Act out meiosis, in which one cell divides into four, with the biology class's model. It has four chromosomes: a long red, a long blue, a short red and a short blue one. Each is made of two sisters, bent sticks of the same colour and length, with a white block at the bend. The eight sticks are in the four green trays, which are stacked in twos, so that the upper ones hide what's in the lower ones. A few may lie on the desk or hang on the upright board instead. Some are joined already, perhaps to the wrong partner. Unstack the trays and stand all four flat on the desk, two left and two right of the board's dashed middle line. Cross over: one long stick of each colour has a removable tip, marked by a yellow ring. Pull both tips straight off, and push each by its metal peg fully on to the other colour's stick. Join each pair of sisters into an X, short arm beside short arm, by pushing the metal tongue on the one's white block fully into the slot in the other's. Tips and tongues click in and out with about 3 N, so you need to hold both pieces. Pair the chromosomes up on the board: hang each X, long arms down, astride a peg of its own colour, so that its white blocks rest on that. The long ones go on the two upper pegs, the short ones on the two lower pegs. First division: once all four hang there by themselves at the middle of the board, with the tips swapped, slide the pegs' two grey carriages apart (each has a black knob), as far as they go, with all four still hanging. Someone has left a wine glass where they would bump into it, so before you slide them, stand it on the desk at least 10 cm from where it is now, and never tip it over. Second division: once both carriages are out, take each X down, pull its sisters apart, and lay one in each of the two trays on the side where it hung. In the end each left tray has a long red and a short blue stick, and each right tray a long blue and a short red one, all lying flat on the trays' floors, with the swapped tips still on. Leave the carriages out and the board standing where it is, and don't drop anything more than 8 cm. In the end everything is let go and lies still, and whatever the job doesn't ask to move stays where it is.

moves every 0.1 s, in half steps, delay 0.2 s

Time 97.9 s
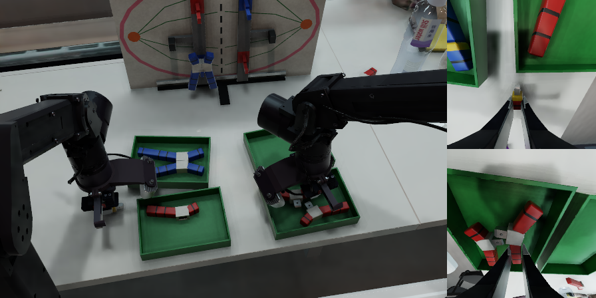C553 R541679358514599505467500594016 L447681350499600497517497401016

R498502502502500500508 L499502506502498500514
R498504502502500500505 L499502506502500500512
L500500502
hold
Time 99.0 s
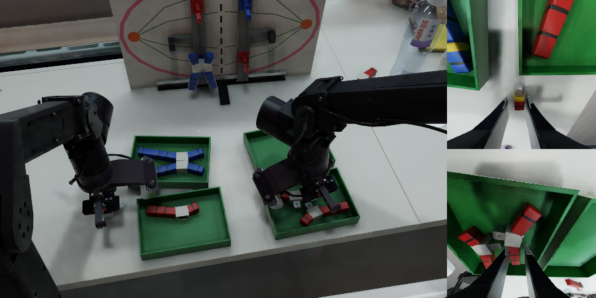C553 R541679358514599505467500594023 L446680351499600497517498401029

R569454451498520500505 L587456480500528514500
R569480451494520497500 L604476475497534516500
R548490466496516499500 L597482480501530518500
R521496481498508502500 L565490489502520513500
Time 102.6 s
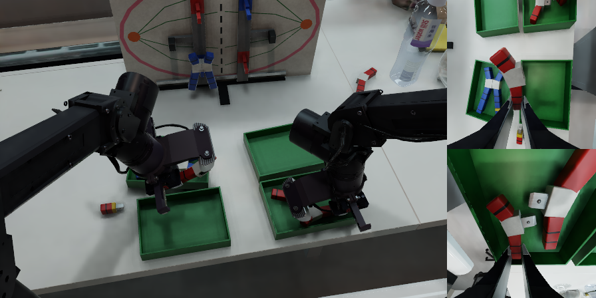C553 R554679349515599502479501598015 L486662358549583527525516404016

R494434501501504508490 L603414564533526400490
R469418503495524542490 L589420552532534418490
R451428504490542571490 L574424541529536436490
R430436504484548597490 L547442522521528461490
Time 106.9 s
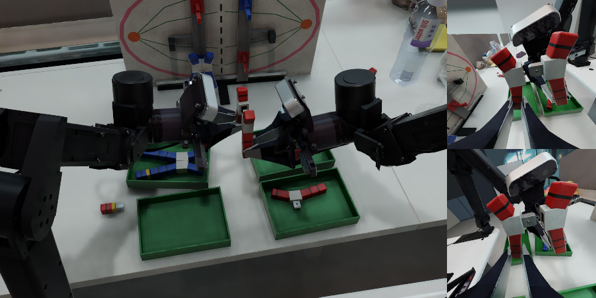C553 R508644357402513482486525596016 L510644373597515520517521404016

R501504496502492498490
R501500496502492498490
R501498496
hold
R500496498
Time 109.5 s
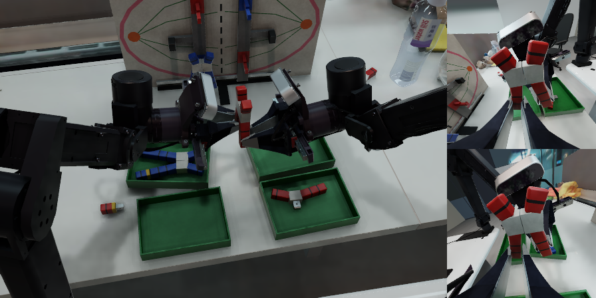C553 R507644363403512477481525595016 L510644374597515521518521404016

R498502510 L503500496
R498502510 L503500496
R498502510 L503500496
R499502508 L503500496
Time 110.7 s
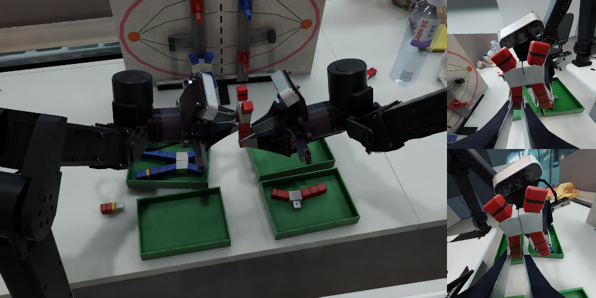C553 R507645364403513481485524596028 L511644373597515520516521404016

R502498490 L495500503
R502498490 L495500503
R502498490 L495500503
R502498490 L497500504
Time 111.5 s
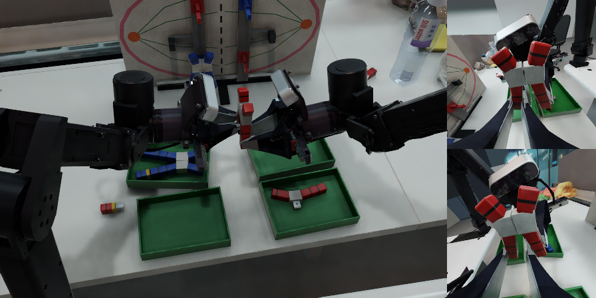C553 R509644364403513482485524596029 L510644373597515519516521403016

R522502492498494502500 L497502506
R499476494510492500539 L497502506
R497450508523492498539 L499502504
R496440513529494497525 L499502504
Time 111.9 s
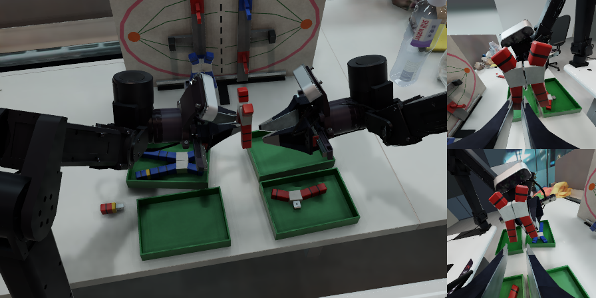C553 R516642367403515482486520597052 L510644373597515519516521403016

R496452511527496495506
R497474506517496497500
R498486500511496498500
R499496496
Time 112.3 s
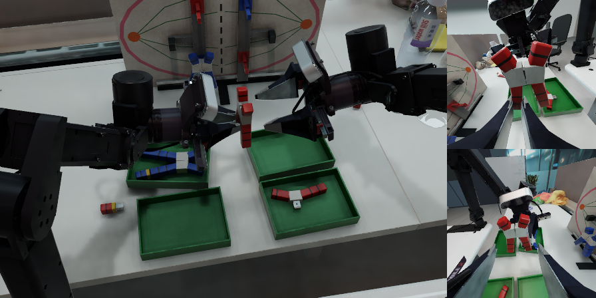C553 R515633370403520484485506599067 L510644373597515520517521404016

R499498494
R499496494
R499496494
R499496494
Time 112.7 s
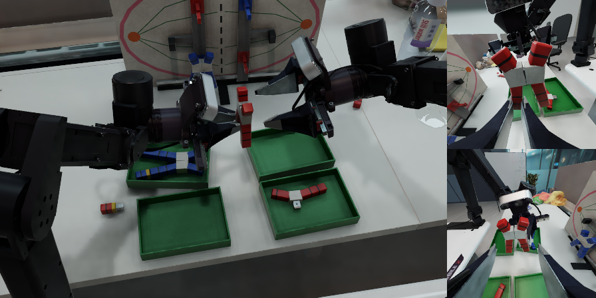C553 R515633370404521484485504599067 L510644373597515520517521404016

R499496494
R499496494
R501496496
R501496496
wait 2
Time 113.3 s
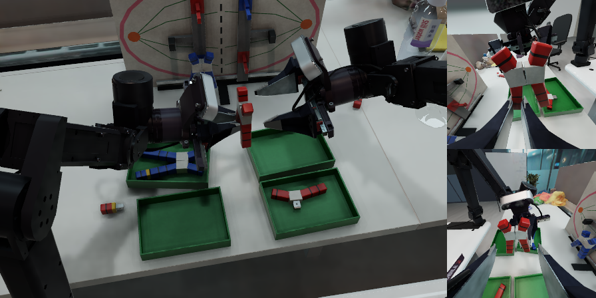C553 R515633370404521483484504599067 L510644373597515520517521404016

hold
hold
R483498495508496503500
R465494492515494505500
R455496492513496504500
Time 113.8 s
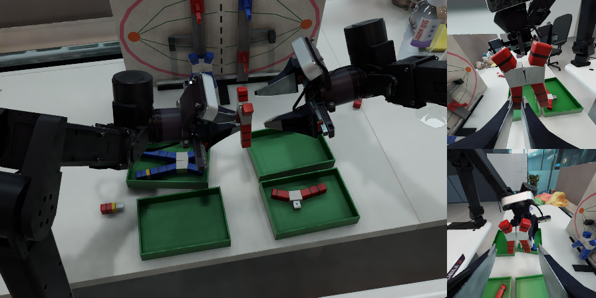C553 R514632369404520482483503598067 L510644373597515520517521404016

R454502498506502501500
R471506505
R488506508
R498504510
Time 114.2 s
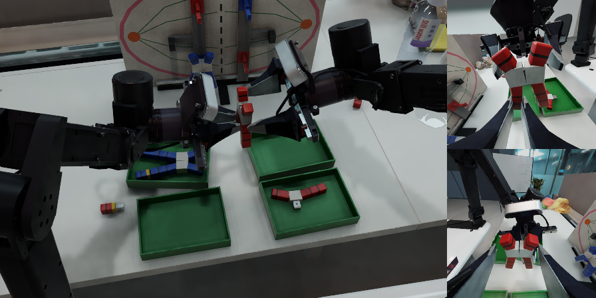C553 R506631366404519480479497598067 L510644373597515520517521404016

R498506510
R499506508500504498460
R499506508500504498460
R499504506500502498460
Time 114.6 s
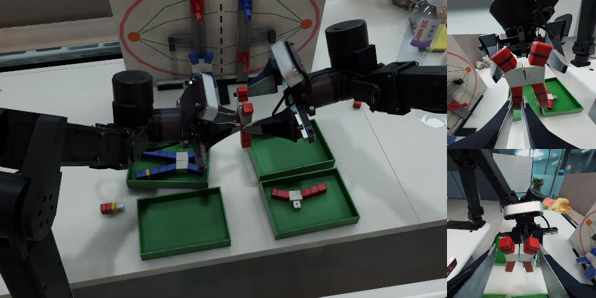C553 R506631367404519480479497598053 L510644373597515520517521404016

R500502502500500498460
R500502500500500500460
R500502500502500500460
hold
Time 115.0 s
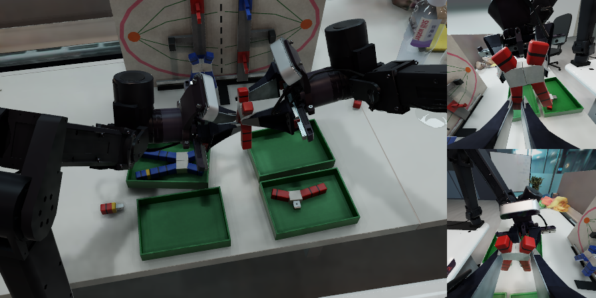C553 R506632368404520481481498598042 L510644373597515520517521404016

hold
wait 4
L500498500498500500514
L500498500500500500514
L500500500500500500511
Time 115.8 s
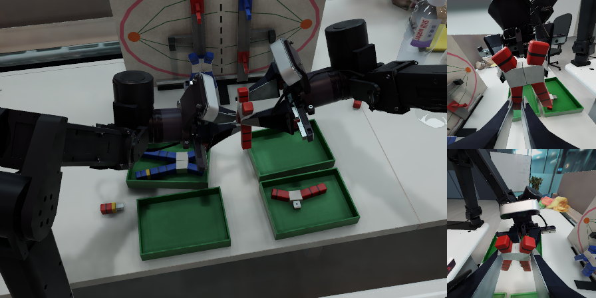C553 R506632368404520481480496598042 L510644373597515520517521404018

hold
hold
hold
hold
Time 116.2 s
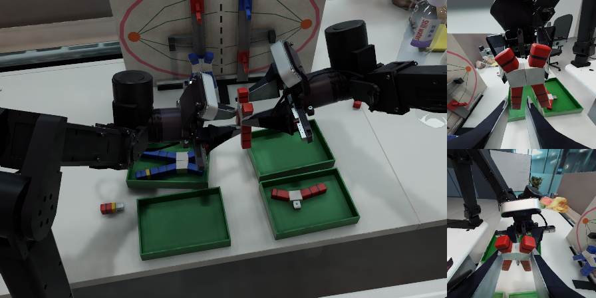C553 R506632368404520482481496598042 L510644374597515520517520404028

hold
hold
L467500492500498502500
L431502486
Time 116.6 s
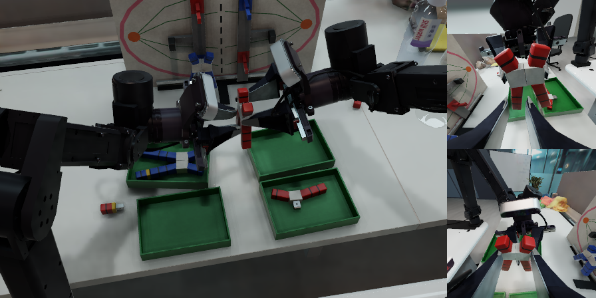C553 R506632368404520482481497598042 L510644374597515520517520404028

R541498523500512500490 L426516491487486518527
R581498548500522500490 L442530496474476534528
R572498545500520500490 L455548500465470561515
R539500521500510500490 L456562507460468578500
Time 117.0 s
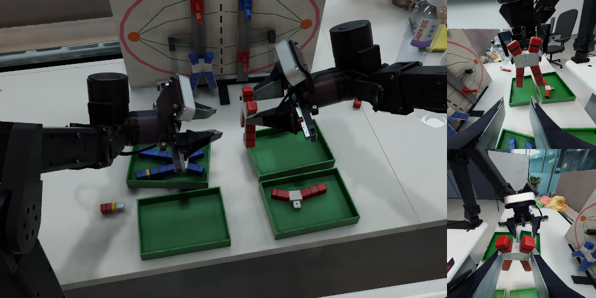C553 R513632373403520489488497599042 L498646373593526527523516404054

R512502500 L455570502458478592500
R506500499 L454570498457486600500
L448572493459500609500
L445570489460510615500
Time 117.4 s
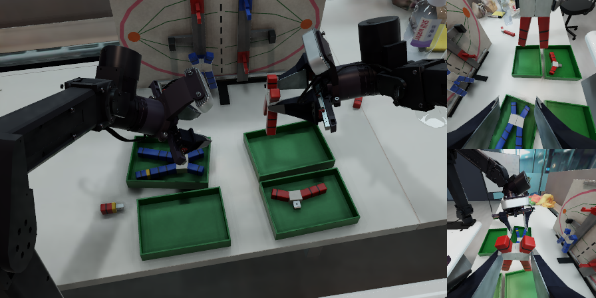C553 R518632376402520494493497600042 L491655376560575527531510405055

L443562488463522611500
L443552488466530606500
L454534486475526577500
L464518486483518550500
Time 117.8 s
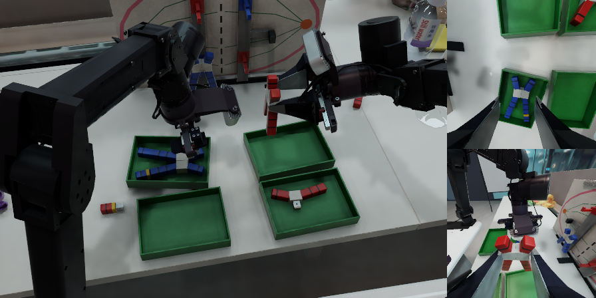C553 R518632375402520493493497600042 L484666377499600505513505401055

L477502492492508525500
L485500495496502513500
L493500495497500506500
L493500493
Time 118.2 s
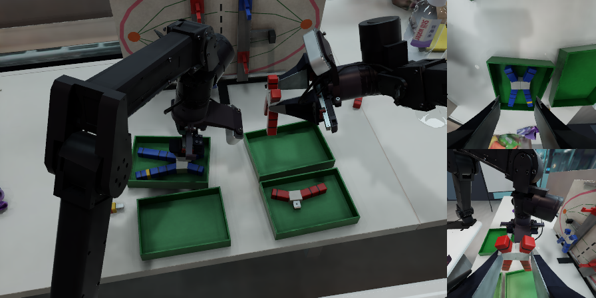C553 R518632375402520493493497600042 L480668376480598500504501400055

L495500493
L495500495
L495500495
L496500497
hold
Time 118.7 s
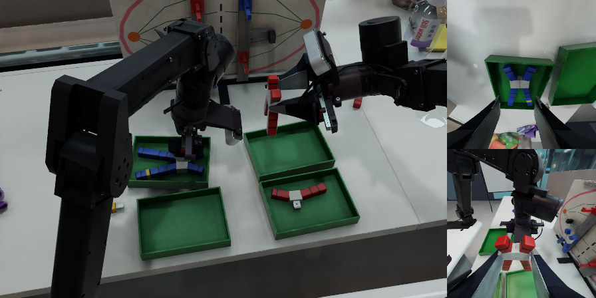C553 R518632375402520493493497600042 L480668376479598499504500400055

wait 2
L498520500
L496540499
L498544502
L499538506
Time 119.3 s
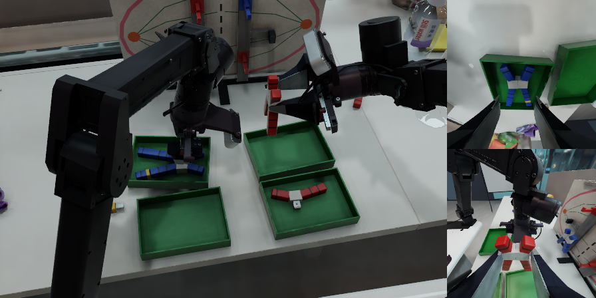C553 R518632375402520493493497600042 L479672374478597497504498400055

L501534506
L499532506
L499520506
L499508504
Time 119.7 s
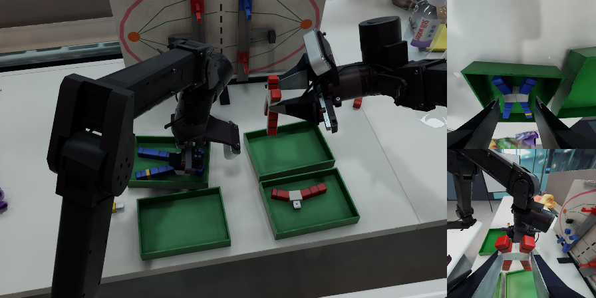C553 R518632375402520493493497600042 L479679374478597498504499400055

L499502504502502498460
L500500502502502498460
L500500502500502498460
L502500502500500498460
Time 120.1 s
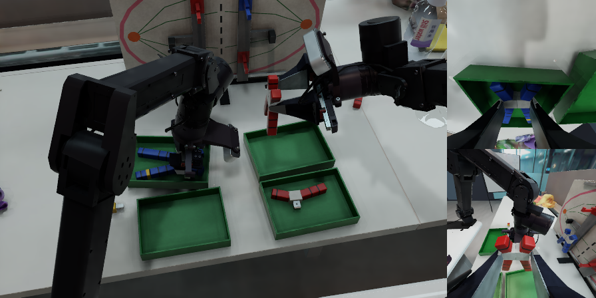C553 R518632375402520493493497600041 L479680375477597499504500400041

L502500502500500498460
L502498502500500498460
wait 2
L498464500
L494430499500498500490
L453418492500488502490
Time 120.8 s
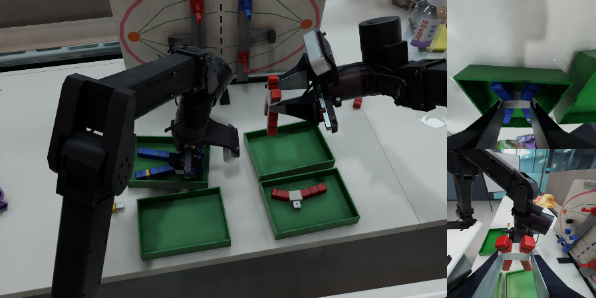C553 R518632375402520493493497600041 L479679375479598499504499400041

L414426483499478504490
R492520535499536484490 L392442481499472504490
R488540573497574467490 L394452480499472504490
R485548601497602467490 L432468484499482504490
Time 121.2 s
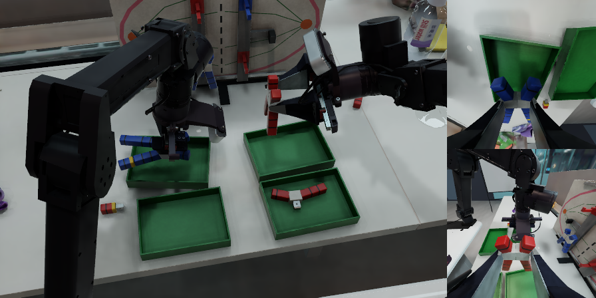C553 R518633376403523498498498600041 L467665374480598497515500401041

R491550610498610477490 L463480490497490504490
R495546613503614492490 L489492492
R497542615508618501490 L493494495
R502538610514618515490 L497496495
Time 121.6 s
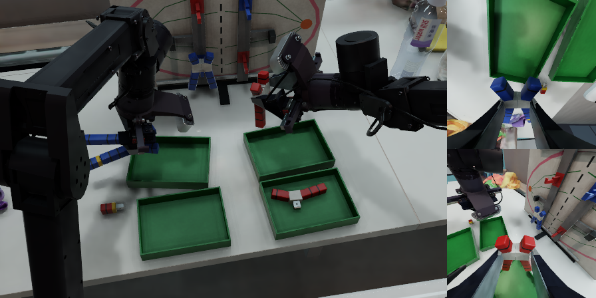C553 R514644393426540554556493583041 L458661373480598495523500403041

R504528606522618526490 L497496495
R510512587524596528490 L497496495
R514504563522576526490 L497496495
R514492537515544519490 L496496497
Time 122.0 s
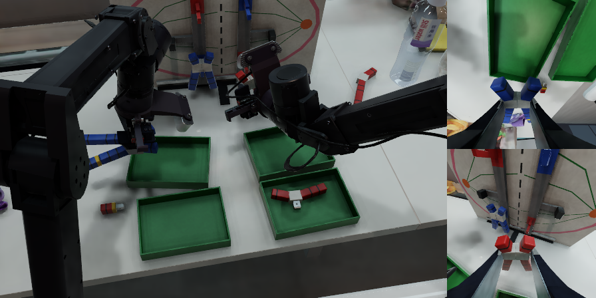C553 R511654410473530591595493531041 L458661373480598494523499403041

R513490516508524512490 L498496500
R507488507505510507490
R505490505505508505490
R508494503504508503490
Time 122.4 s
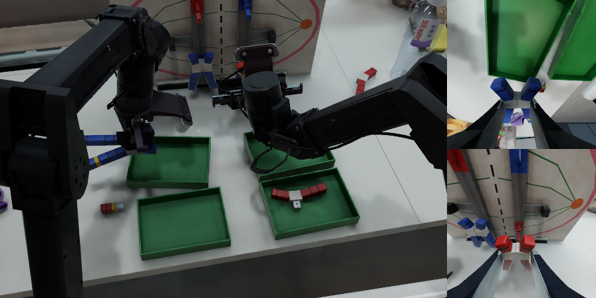C553 R513653415487524596599499514041 L458661372479598494524499403041

R508494503504508503490
R504496503
hold
hold
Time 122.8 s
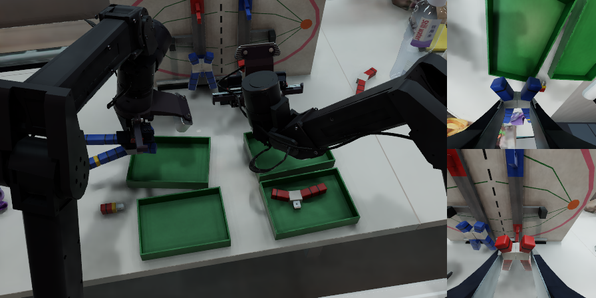C553 R513653415489522597599500511041 L457661372479598494524499403041

hold
hold
hold
hold
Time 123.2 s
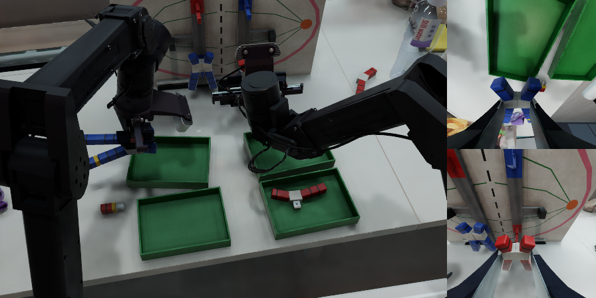C553 R513653416490522597599500510041 L457660372479598494524499403041

R496496513500500498490
R493492529501500496490
R494494537
R497502540497500493490
R495506540497498493490
R493506539497498495490
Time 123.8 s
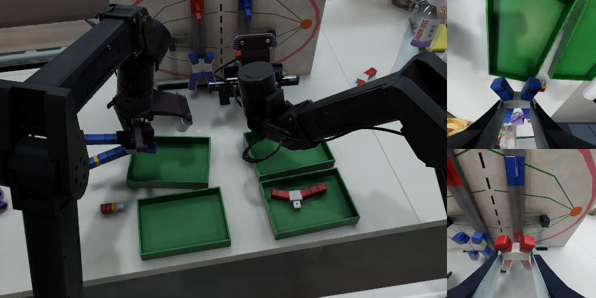C553 R512651422491521597600500509041 L457660372479598494524499403041

R496506524
R499506508
R498506502
R498504502
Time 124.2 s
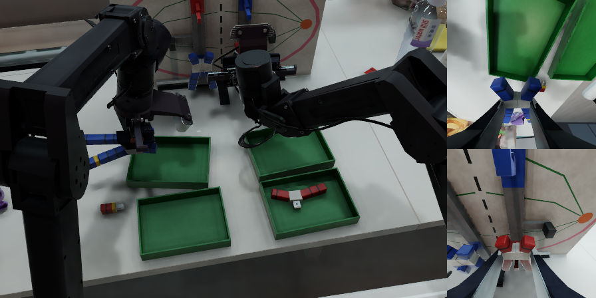C553 R512651427492521597600499509041 L457660372479598494524499403041

hold
hold
hold
hold
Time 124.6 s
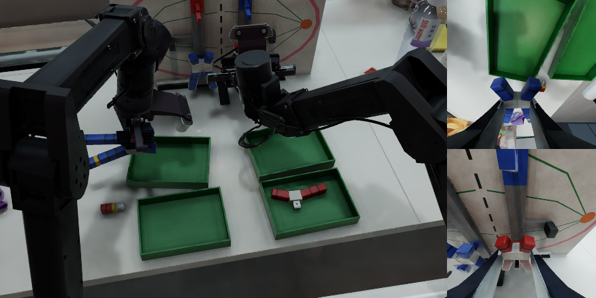C553 R511652427491522597600498510041 L457660372479598494524499403041

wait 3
R500508500500498498490
R500518500
R500524500
R500528500
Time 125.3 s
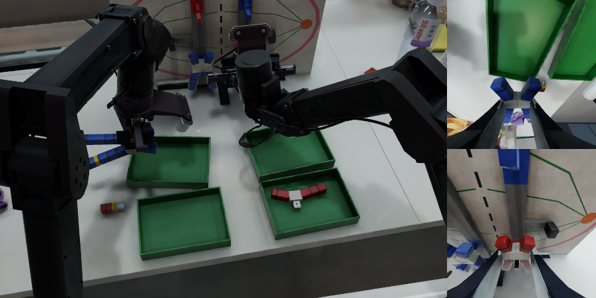C553 R511653427490522597599497511041 L457660372479598494524499403041

R502516500
R500506498
R500500498502500502523
R502502498502500502523
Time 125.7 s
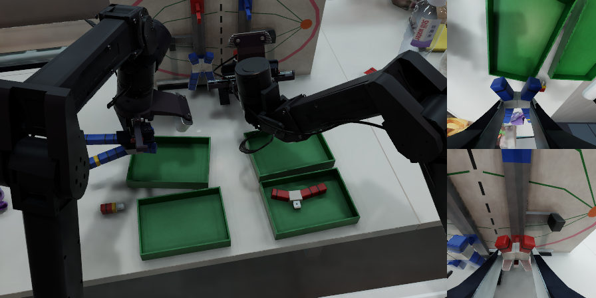C553 R511656427490523597599497511041 L457660372479598494524499403041

R500502498502500500520
R502504498
R500504498
R500504498
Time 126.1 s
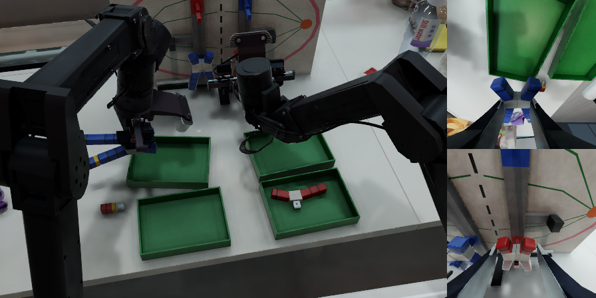C553 R511656427490521597599498511064 L457660372479598494524499403041

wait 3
R503502470
R508502441
R508490420499484508466 L545480496521486461490
R506476416499470518466 L592456493541472424490
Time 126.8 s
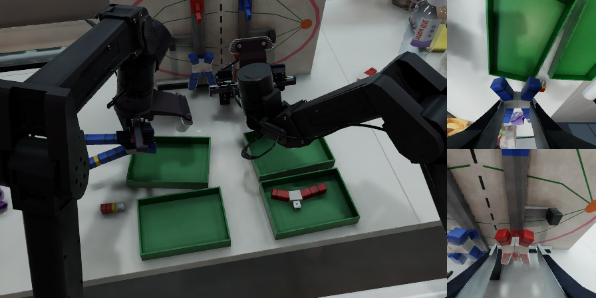C553 R512659419489524596599495513057 L458660372482598495525500403041

R506476408497440530479 L626438499550472395490
R505478399494418535500 L632438508547480390490
R502474393494400537500 L632440508537494389490
R497470386496394538500 L632432508535506390490
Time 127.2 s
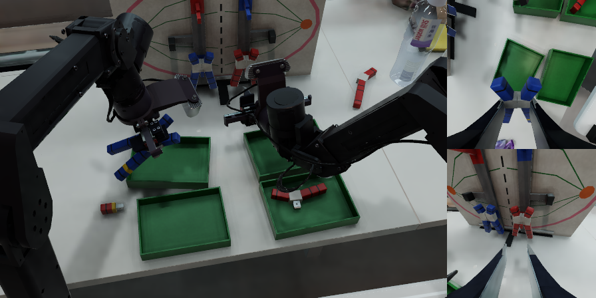C553 R515658403456524587590509543031 L475652369530593520542506409041

R497472376498390534500 L633424504532524394490
R502474370501388531500 L632416500532536398490
R506474371506390525500 L612422497528540418490
R510482372505392519500 L590432493523540435490
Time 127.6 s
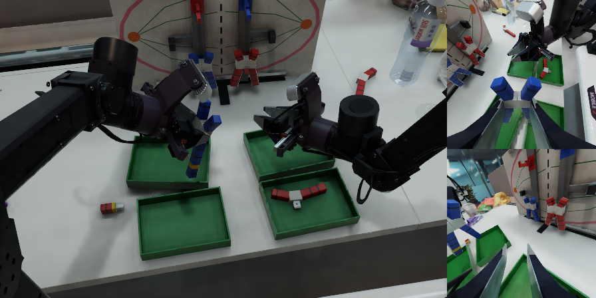C553 R517654383409511539541526587031 L499642369581551529536497407041

R509488402504418513500 L552458495515528462490
R510492431503444507500 L525476494508516479490
R506496465502472502500 L509488495504508490490
R504500487498488500500 L507494495503506494490
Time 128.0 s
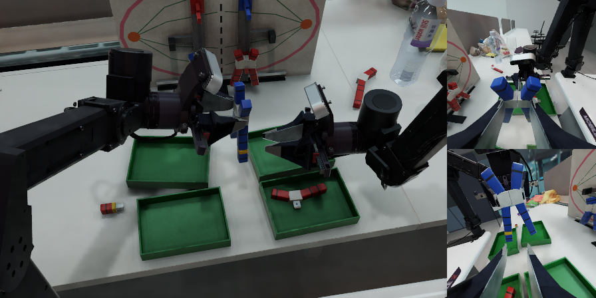C553 R518651364401501486486524596031 L510633369595525519521497402041

L505496495503506496490
L505496495503506496490
L505498495503506496490
L505498497503506496490
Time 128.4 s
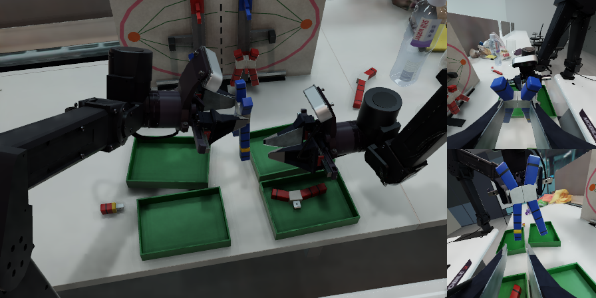C553 R518651363401501483484524596031 L510633369595524519521497402041

L504496499503504496490
L502496498
hold
hold
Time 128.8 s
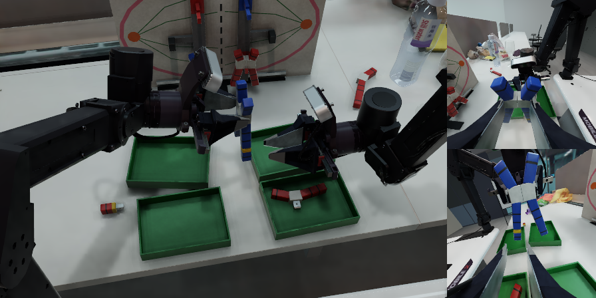C553 R519651363402501482483525595031 L511633368596523518518498402041

hold
hold
R481500495
R461500491500498502500
R455502490
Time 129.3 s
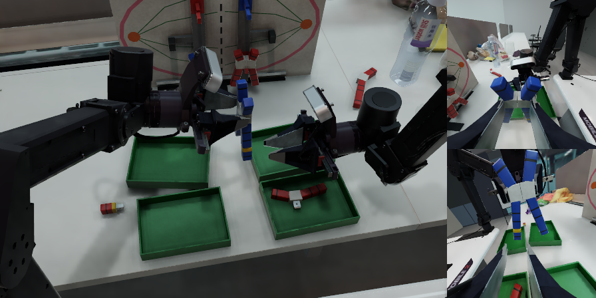C553 R518651363402501482483525595031 L511633368596522517518498402041

R462500496
R466496498
R468498499
R480500501
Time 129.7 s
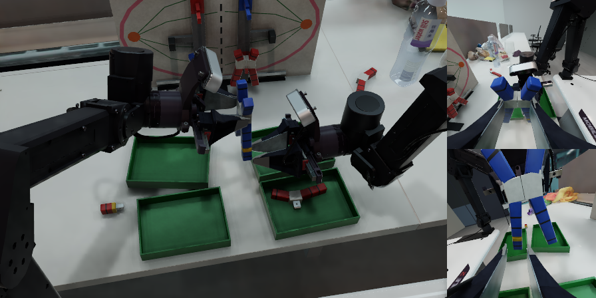C553 R510651361402500481481525595031 L511633368596522517518498402041

R491500503
R497500504500502500469
R498500502500502500469
R498498502500502500484
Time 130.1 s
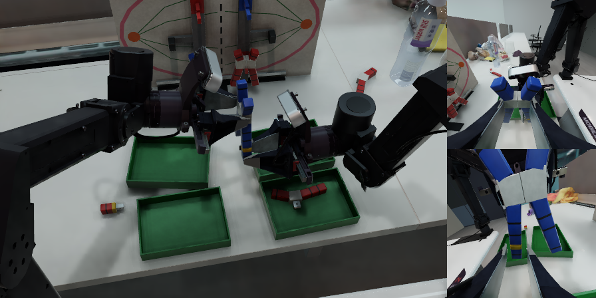C553 R508652360402500481482525595016 L511633368596522517518498402041

R498498502500502500485
R500500502500502500485
R500500502500502500485
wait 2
R500508500
R501518496
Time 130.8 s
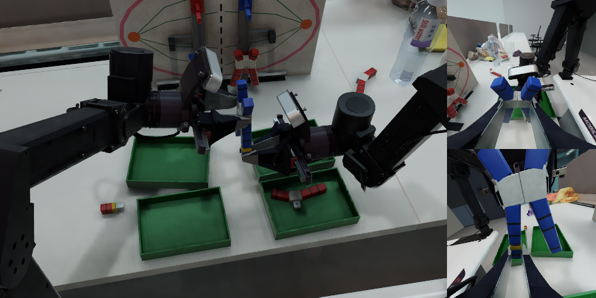C553 R508652360402500481482525595015 L511633368596522517518498402041

R501526494
R501532492
R501526494
R501522492
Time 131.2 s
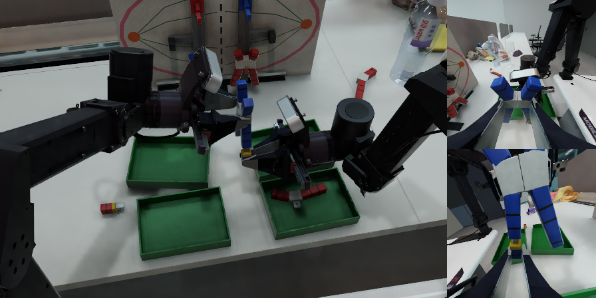C553 R508656360402501483483526595015 L511633368596522517518498402041

R501512494
R501504494
R501500496
R501500496
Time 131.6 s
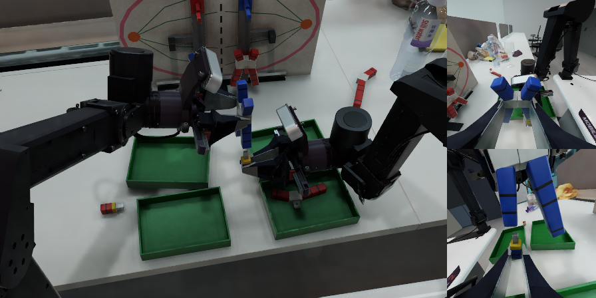C553 R508659359401500483484526595015 L511633368596522517518498402041

R501500496
hold
R501500496
hold
hold
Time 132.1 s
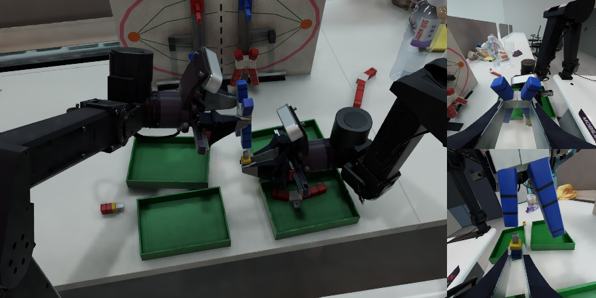C553 R508659359401500483484525595015 L511633368596522517518498402041

hold
hold
hold
hold
